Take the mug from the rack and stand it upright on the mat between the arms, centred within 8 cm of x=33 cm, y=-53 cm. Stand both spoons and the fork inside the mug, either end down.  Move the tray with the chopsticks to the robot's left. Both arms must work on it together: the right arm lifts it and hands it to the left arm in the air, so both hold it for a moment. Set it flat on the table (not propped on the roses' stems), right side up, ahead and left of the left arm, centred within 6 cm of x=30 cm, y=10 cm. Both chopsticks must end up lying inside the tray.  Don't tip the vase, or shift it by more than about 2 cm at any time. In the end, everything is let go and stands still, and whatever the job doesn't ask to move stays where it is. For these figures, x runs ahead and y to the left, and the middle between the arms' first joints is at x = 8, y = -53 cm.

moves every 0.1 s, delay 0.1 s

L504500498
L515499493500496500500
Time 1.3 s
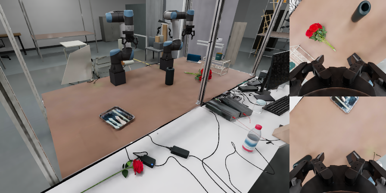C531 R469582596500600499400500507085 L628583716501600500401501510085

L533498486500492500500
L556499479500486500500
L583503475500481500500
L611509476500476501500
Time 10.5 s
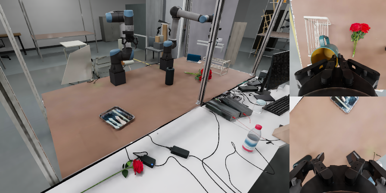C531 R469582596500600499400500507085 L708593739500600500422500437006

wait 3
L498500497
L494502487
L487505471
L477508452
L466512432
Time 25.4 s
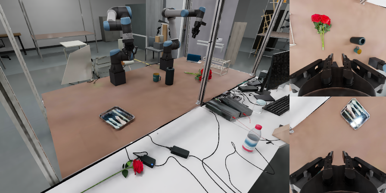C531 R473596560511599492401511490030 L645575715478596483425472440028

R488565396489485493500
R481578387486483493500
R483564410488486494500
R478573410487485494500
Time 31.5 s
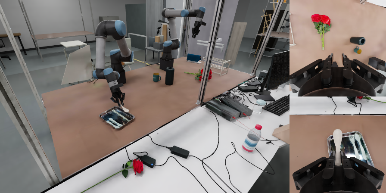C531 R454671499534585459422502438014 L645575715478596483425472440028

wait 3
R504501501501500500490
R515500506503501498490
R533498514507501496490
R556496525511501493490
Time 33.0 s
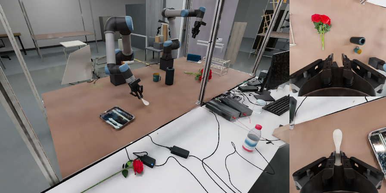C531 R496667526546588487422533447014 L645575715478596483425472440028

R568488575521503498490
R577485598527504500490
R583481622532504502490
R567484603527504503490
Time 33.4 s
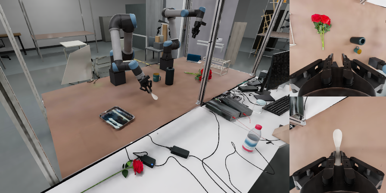C531 R516664547548588504421545458014 L645575715478596483425472440028

R570480626531504506490
R549485595523503505490
R550481618527504509490
R547477639530505513490
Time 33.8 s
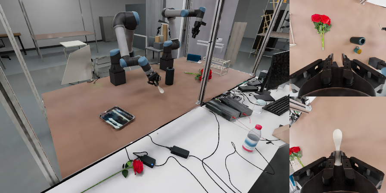C531 R532660574545586523418550472014 L645575715478596483425472440028

R536481616525504512490
R531477634527504516490
R520483599520503512490
R515480616522503516490
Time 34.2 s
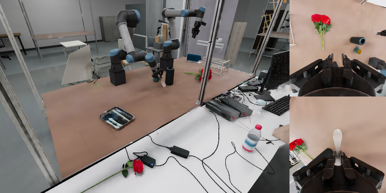C531 R541655604537584541412546485014 L645575715478596483425472440028

R508477629523504520490
R504481606519503517490
R498478615519503521490
R491477616518503523490
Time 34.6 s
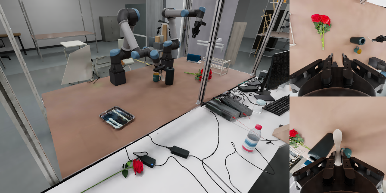C531 R544650632526580554406534495014 L645575715478596483425472440028

R484475619518503525490
R479476615516503525490
R477478603514502523490
R478482584511502520490
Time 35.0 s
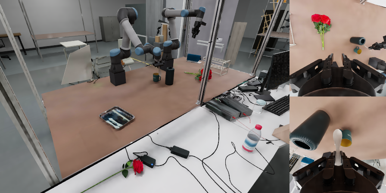C531 R540644659512575565401516501014 L645575715478596483425472440028

R482486561508501515490
R487491539505501510490
R492495523503500506490
R496498512501500503490
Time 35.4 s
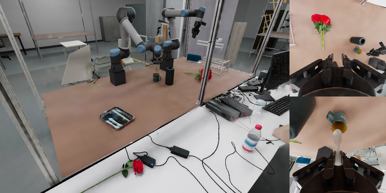C531 R536640675503571570400502502014 L645575715478596483425472440028

R498499506
R499500503
R499500502
hold
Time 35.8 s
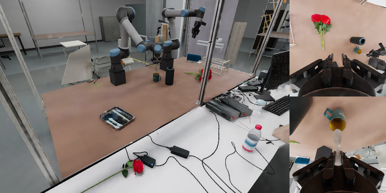C531 R535640677502571570400500502014 L645575715478596483425472440028

hold
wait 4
R502508499
R504529497
R505556496
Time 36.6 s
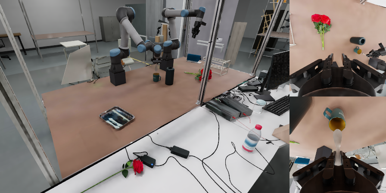C531 R535640677502571570400500502014 L645575715478596483425472440028

R504579496
R502589498
R499580499
R498558500
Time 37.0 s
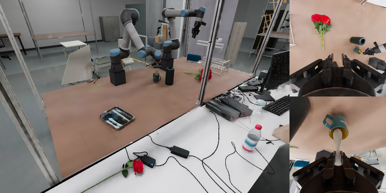C531 R536656677502571570400500502014 L645575715478596483425472440028

R497537500
R498520500
R498511500
R499506500
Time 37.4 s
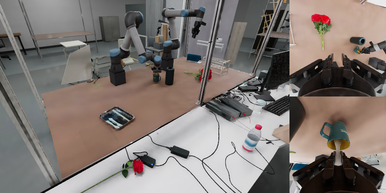C531 R536666677502571570400500502014 L645575715478596483425472440028

R499504500
R499503500
hold
hold
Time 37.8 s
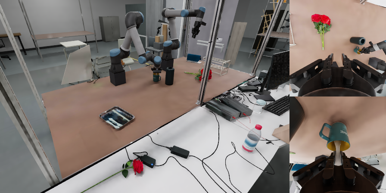C531 R536668677502571570400500502014 L645575715478596483425472440028

hold
hold
hold
R500499500500500500516
R500499500500500500516
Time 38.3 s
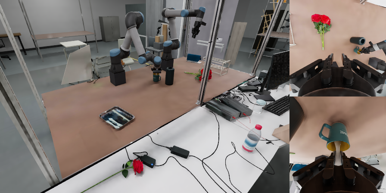C531 R536668677501571570400500502014 L645575715478596483425472440028

R500499500500500500516
R500499500500500500516
R500498499500500500510
hold
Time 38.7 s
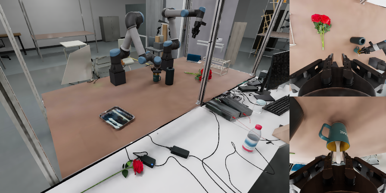C531 R535668677501571571400500502030 L645575715478596483425472440028

R501486499
R501474499
R497454492
R493437485498499499500
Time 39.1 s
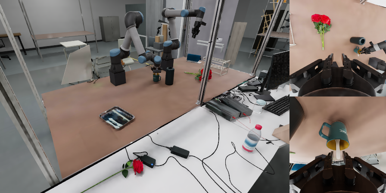C531 R535665677501571571400500502030 L645575715478596483425472440028

R485430469496498498500
R477429455494497497500
R480446461495497497500
R485464470496498498500
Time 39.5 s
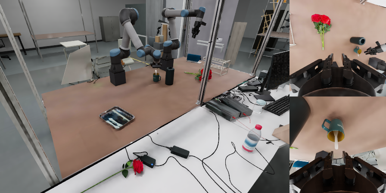C531 R532650670501572569400501501030 L645575715478596483425472440028

R491479482
R496489491
R499495495
R500497498
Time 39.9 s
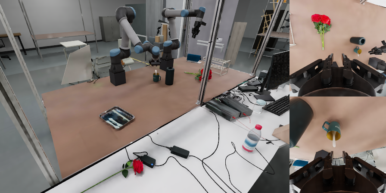C531 R529643665501574567400502499030 L645575715478596483425472440028

R501499499
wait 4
R502501498
R505503489499500497500
R509506476498499494500
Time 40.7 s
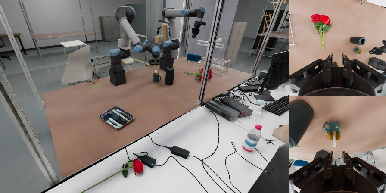C531 R530643664501575567400503499030 L645575715478596483425472440028

R514509458497499489500
R518513438495498485500
R521517418492498481500
R521520399489497477500
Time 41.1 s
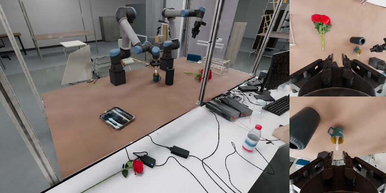C531 R533644655507576565401511498030 L645575715478596483425472440028

R519524380486496474500
R513527363482495472500
R507522391485496479500
R499524380482496479500
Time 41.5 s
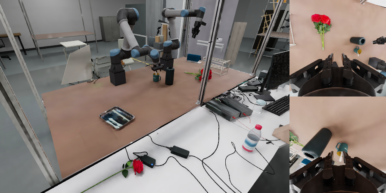C531 R539649629522579557405531493030 L645575715478596483425472440028

R489526369479495478500
R488522394483496483500
R477525377479495482500
R464528363475494482500
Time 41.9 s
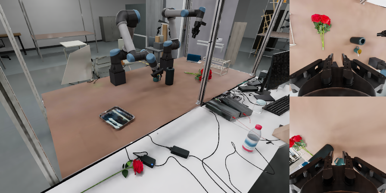C531 R538654600534582546412546484030 L645575715478596483425472440028

R468524389479495486500
R454527374475495486500
R463521408481496490500
R447524392477495490500
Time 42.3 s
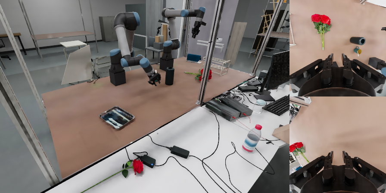C531 R531660570544584532420553471030 L645575715478596483425472440028

R429528378472494491500
R439524400477495493500
R422527389473494494500
R439521420480496496500
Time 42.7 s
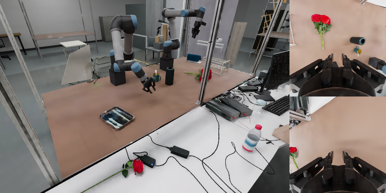C531 R518665544550585516426552457030 L645575715478596483425472440028

R422524410476495498500
R405527403472494499500
R420523422477495500500
R405526418474495502500
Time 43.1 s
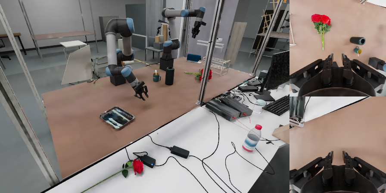C531 R501670521553585501430544444030 L645575715478596483425472440028

R394527420473495504500
R414522438479496504500
R405523439478496506500
R401523444478496507500
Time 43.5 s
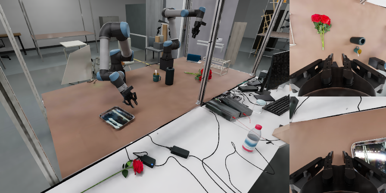C531 R479675502552584485432530433030 L645575715478596483425472440028

R395524446478496508500
R395523452479496509500
R404521460481496509500
R420518470485497508500
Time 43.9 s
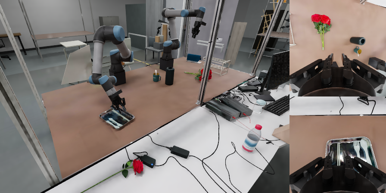C531 R456680488548583471433513427030 L645575715478596483425472440028

R441515480489498506500
R462511489493499504500
R478508495497499502500
R489506498
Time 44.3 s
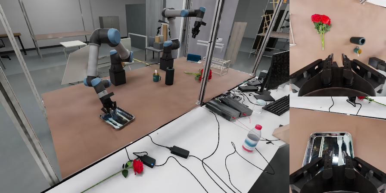C531 R440683481544582463434501425030 L645575715478596483425472440028

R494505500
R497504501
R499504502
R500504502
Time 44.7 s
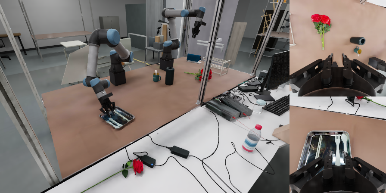C531 R438683481543582462435500424030 L645575715478596483425472440028

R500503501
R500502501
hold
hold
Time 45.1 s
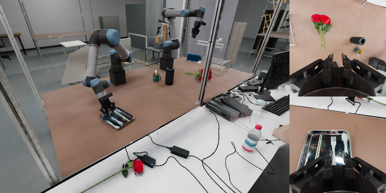C531 R438684481544582463435501424030 L645575715478596483425472440028

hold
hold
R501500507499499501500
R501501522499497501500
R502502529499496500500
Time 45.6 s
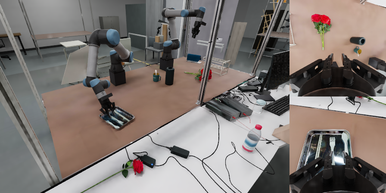C531 R438684482544582463435501424030 L645575715478596483425472440028

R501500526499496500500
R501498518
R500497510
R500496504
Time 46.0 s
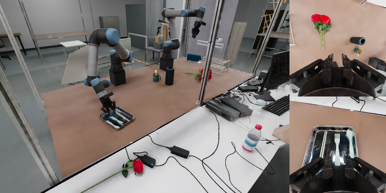C531 R438686488545582464437501422030 L645575715478596483425472440028

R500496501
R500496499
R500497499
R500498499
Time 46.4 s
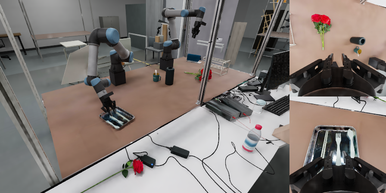C531 R438685489545582464438500422030 L645575715478596483425472440028

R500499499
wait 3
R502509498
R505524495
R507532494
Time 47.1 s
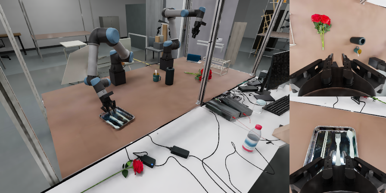C531 R438685488545582464438500422030 L645575715478596483425472440028

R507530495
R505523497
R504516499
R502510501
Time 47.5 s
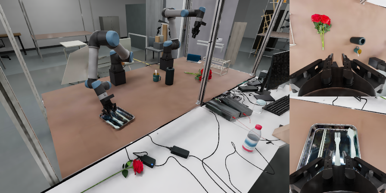C531 R439690487545581463438499422030 L645575715478596483425472440028

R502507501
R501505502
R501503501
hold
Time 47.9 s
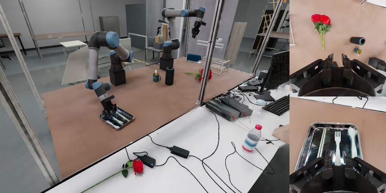C531 R440692487545582464438500422030 L645575715478596483425472440028

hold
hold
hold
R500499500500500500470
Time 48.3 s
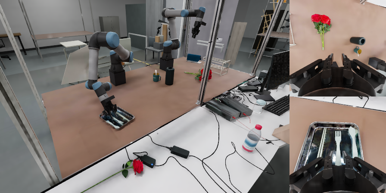C531 R440693487545582464438500422030 L645575715478596483425472440028

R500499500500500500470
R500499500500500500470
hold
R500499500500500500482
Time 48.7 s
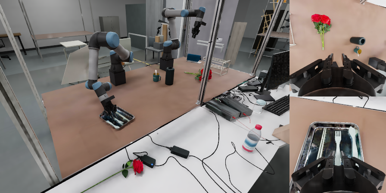C531 R440693487545582464438500422017 L645575715478596483425472440028

R500499500500500500485
R500487500500500500485
R500474500500500500485
R506456513503502501490
R512441525505503503490
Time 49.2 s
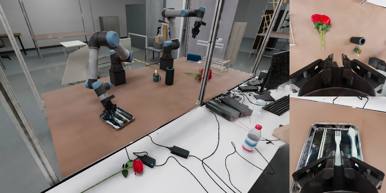C531 R440691487545582464438500422015 L645575715478596483425472440028

R520435541508505504490
R527432553511506505490
R522448545509505504490
R525449550510506505490
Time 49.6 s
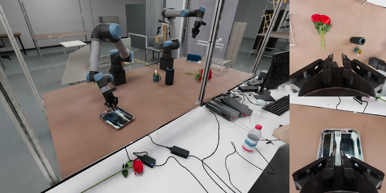C531 R444676495541585468435503424015 L645575715478596483425472440028

R526449554510506505490
R530445560512507505490
R532440565513508506490
R525453551510506505490
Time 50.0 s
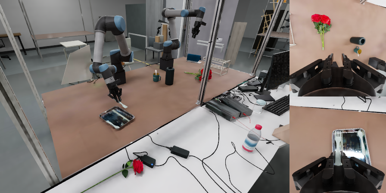C531 R450664508536589474431507428015 L645575715478596483425472440028

R526452553510506505490
R527450555510506505490
R530445560512507505490
R532441565513507506490
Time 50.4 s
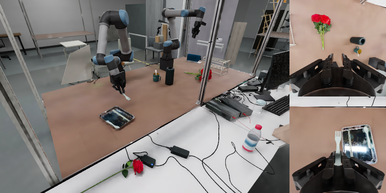C531 R456651521531593480427510433015 L645575715478596483425472440028

R525454552510506505490
R517468537507504503490
R510482522504502502490
R505491511
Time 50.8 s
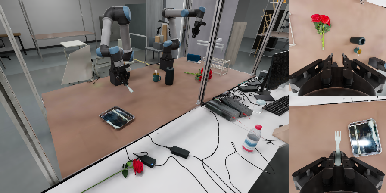C531 R462640534526596487423513437015 L645575715478596483425472440028

R502496505
R501498502
hold
hold
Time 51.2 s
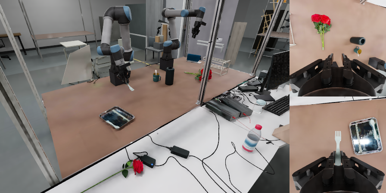C531 R463638536526596488423513438015 L645575715478596483425472440028

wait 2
R503501501
R513501506502501498490
R528502514504502497490
R546502525508504495490
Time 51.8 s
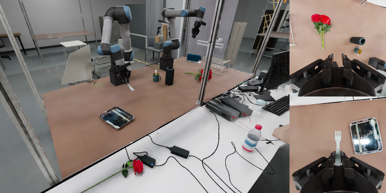C531 R464638537526596489423514438015 L645575715478596483425472440028

R564502538512505494490
R581502552516506493490
R594502568520508493490
R603501583523509493490
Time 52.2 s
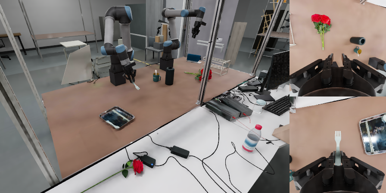C531 R478639545530595496421522443015 L645575715478596483425472440028

R581501568519507495490
R583500580521508497490
R584499594524508499490
R566499577520507500490
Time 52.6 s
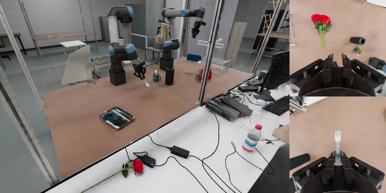C531 R500639563534593510419535453015 L645575715478596483425472440028

R571497594523508502490
R571496609526509505490
R556496590521507504490
R556495607524508507490
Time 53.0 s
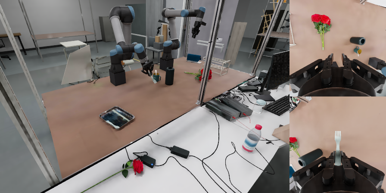C531 R517638586534590526415541466015 L645575715478596483425472440028

R552494619526508511490
R540495597521507510490
R537493611523507513490
R531492619524507516490
